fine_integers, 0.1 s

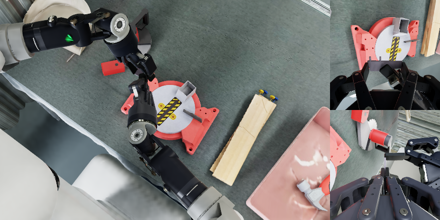R 420 84 157, 78 55 -32, 5 45 89, 4. L 428 90 160, -4 -45 -89, -2 -89 45, 65. Camera 138 -179 1102, 24 16 -96, 56 -83 0
42010,8370,15723,6348,20007,12028,366,42848,9001,15967,26716,-389,-522,6505

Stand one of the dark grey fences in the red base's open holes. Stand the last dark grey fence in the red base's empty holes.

42024,8376,15727,6413,19959,12042,0,42841,8983,15968,26714,-396,-531,6347
